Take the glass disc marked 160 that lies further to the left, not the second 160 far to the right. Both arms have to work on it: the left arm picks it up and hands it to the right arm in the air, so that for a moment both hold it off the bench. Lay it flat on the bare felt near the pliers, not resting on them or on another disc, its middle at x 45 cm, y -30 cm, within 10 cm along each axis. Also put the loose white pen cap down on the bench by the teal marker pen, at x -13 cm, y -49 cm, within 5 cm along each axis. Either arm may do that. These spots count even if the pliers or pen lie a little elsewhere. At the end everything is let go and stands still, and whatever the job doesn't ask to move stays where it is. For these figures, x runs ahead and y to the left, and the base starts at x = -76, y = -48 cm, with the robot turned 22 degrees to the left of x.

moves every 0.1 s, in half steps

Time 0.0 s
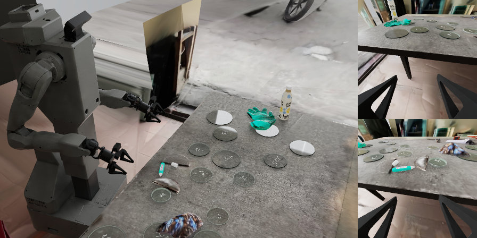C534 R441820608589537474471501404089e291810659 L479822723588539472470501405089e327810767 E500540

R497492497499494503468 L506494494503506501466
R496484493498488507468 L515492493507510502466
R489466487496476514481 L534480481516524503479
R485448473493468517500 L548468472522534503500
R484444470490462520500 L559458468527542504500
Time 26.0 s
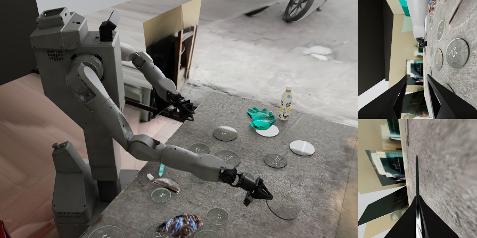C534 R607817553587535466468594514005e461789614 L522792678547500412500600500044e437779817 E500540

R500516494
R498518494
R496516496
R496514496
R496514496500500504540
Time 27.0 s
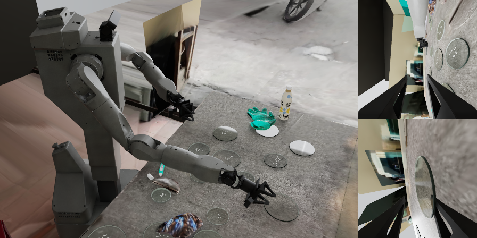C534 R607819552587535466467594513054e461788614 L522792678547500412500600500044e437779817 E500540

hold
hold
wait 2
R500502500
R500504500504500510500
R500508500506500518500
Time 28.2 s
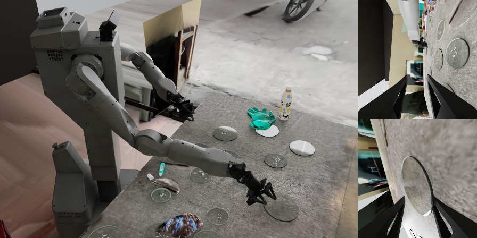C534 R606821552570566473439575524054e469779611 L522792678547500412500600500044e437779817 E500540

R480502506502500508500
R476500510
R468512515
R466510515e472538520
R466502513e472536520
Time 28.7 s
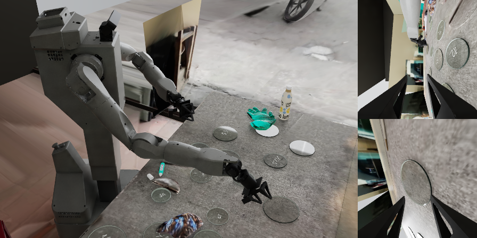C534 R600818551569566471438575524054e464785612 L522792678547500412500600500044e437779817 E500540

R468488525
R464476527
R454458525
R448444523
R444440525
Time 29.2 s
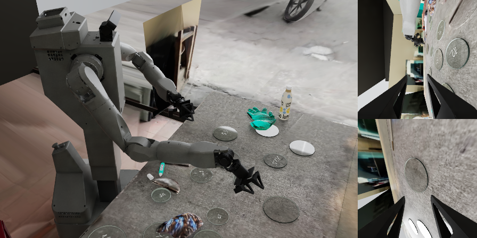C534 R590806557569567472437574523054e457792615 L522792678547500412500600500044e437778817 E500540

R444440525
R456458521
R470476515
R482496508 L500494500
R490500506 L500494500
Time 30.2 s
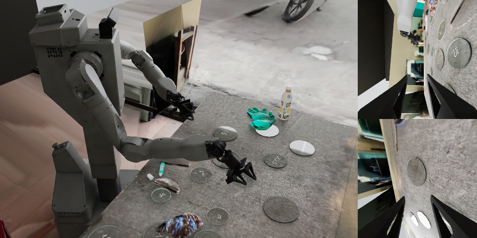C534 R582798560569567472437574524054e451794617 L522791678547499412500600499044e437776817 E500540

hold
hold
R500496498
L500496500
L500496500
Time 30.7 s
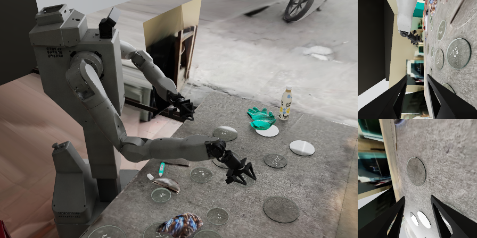C534 R582798560569567472438574524054e450794617 L522791679547499412500600499044e437776817 E500540

L502496500
L500496500
L500496500
L500494500
L500496500
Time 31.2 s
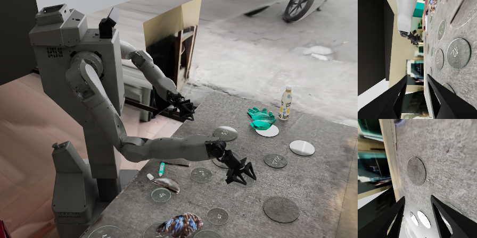C534 R583798561569567472438574524054e450794617 L522791678547499412500600499044e437776817 E500540

L500496500
L500496500
L500496500
L500496500
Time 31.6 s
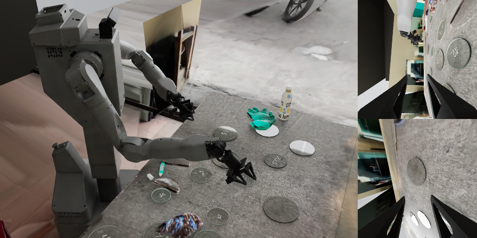C534 R583798561569567472438574524054e450794617 L522791678547499412500600499044e437776817 E500540

L500496500
hold
L502496500
hold
L500496500
done
